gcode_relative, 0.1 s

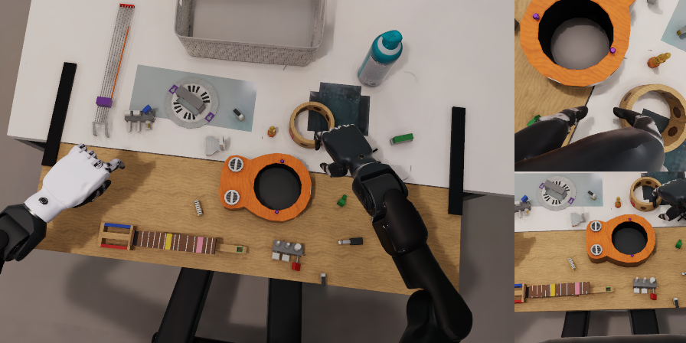R 547 -139 76, -11 35 -93, 90 42 5, 29, tips -16 92 168, -16 146 178, -33 104 137, -39 104 115, -53 104 115. L 426 273 157, 10 -43 -90, 71 -61 37, 41, tips 42 103 149, 42 168 146, 50 116 106, 63 116 91, 86 113 82. Camera 297 -33 1038, 20 3 -98, 14 -99 0

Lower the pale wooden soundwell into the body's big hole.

T1 G91 G1 X3.1 Y-1.3 Z-1.1 A0.2 B0.4 C-1.1 S26.2
T2 G91 G1 X-0.8 Y5.2 Z1.7 A0.1 B0.2 C0.9 S44.9
